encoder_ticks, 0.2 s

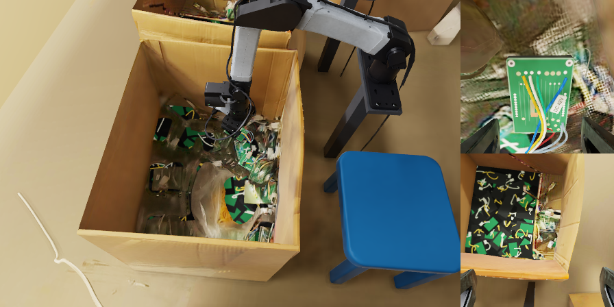R joints -13 77 98 -84 -7 -11, 275 -252 729, 46 2 -89, 0 -100 -2, 98. L joints 0 162 77 -6 0 29, 348 214 143, -1 0 -100, -48 -88 1, 65. Camera 335 753 1014, 3 -45 -89, -100 -8 0
1901,2926,3164,1091,1969,1921,98,2051,3890,2922,1984,2049,2377,65

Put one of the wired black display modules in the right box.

1901,2926,3164,1091,1969,1921,98,2051,3913,2940,1992,2045,2383,66
